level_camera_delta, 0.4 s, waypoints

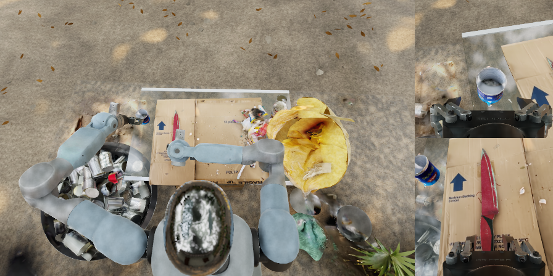R -192 1160 506, -21 88 43, 97 24 -2, 46. L -418 1140 675, 13 82 56, 97 1 -24, 98. Camera 1692, -2 90 44, 100 2 0

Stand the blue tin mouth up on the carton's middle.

R505490499501500499499 L503500502500501499501
